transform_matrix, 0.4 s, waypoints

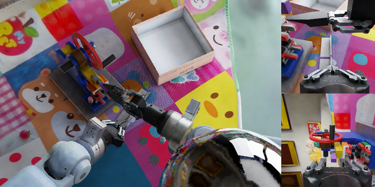R 444 10 165, 83 55 -7, -7 -3 -100, 34. L 387 -14 13, 35 -61 -71, -86 -50 0, 3. Camera 33 93 1113, 35 -15 -92, -40 -92 0
right matrix: 0.554 -0.070 0.830 0.444 -0.832 -0.028 0.553 0.010 -0.015 -0.997 -0.074 0.165; gripper: 0.034
left matrix: 0.357 -0.865 0.354 0.387 -0.611 -0.502 -0.611 -0.014 0.706 0.002 -0.708 0.013; gripper: 0.003

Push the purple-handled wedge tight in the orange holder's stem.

right matrix: 0.554 -0.071 0.830 0.451 -0.833 -0.028 0.553 0.016 -0.016 -0.997 -0.075 0.163; gripper: 0.035
left matrix: 0.359 -0.865 0.351 0.387 -0.605 -0.502 -0.618 -0.013 0.711 0.009 -0.703 0.012; gripper: 0.000
